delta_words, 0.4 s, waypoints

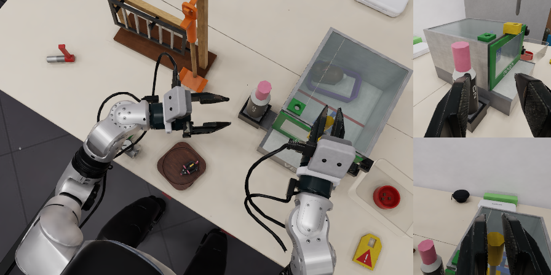R 195 573 177, 28 1 96, 96 -6 -28, 15. L 31 679 213, 99 6 9, 9 2 -100, 42. Camera 849, 0 97 24, 100 0 0

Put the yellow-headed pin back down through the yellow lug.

R right 0 tipaway 0 close 15 L right 5 up 25 away 17 tipnear 1 cw 3 tipright 4 open 1
